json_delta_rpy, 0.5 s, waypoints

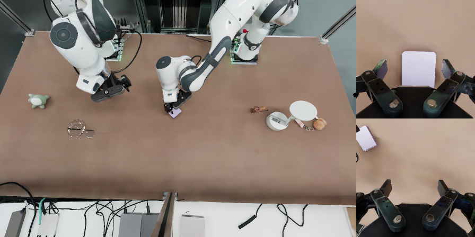R 498 -261 288, -5 3 -100, 38 -92 -5, 85. L 486 17 76, 21 17 -96, 71 -71 3, 85. Camera 838 24 933, -32 0 -95, -2 100 1

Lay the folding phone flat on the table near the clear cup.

{"right": {"position": {"x": -31.3, "y": 171.9, "z": -131.3}, "rotation": {"roll": -1.5, "pitch": -2.0, "yaw": 15.3}}, "left": {"position": {"x": -32.9, "y": 196.4, "z": 75.7}, "rotation": {"roll": 0.2, "pitch": 2.5, "yaw": -1.1}}}
